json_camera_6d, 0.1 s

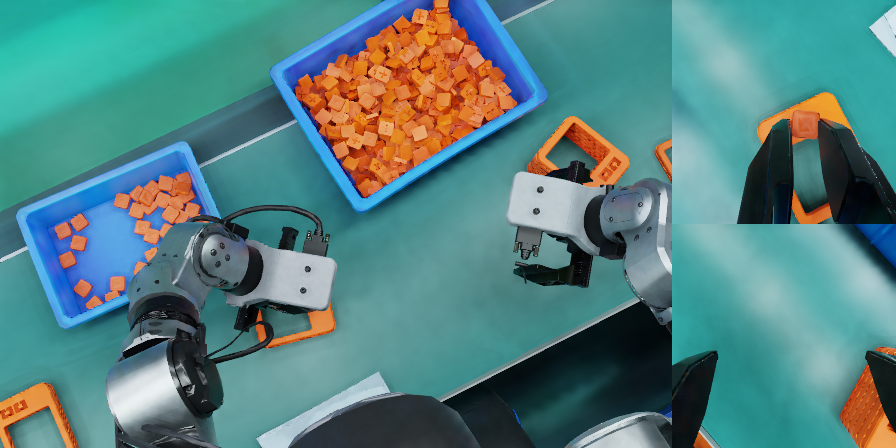R 198 6 963, -45 8 89, 24 -95 20, 81. L -27 76 988, 57 30 76, -22 95 -21, 15. Camera 1029, 0 -20 -98
{"right": {"position": [0.198, 0.006, 0.963], "rotation": [-0.861, -0.302, -0.410, 0.238, -0.950, 0.201], "gripper": 0.081}, "left": {"position": [-0.027, 0.076, 0.988], "rotation": [0.789, 0.050, -0.612, -0.219, 0.954, -0.205], "gripper": 0.015}}

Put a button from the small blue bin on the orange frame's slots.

{"right": {"position": [0.198, 0.006, 0.963], "rotation": [-0.861, -0.302, -0.410, 0.238, -0.950, 0.201], "gripper": 0.082}, "left": {"position": [-0.027, 0.076, 0.988], "rotation": [0.790, 0.050, -0.612, -0.220, 0.954, -0.205], "gripper": 0.000}}
